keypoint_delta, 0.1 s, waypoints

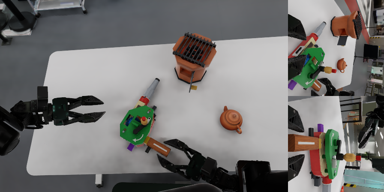R -6 817 159, -84 21 50, 52 0 86, 49. L -215 706 287, 89 40 21, 25 -4 -97, 34. Camera 854, -8 90 42, 100 9 0

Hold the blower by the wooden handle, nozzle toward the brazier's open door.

R489503507497501495501501503 L500500499501499503500498502
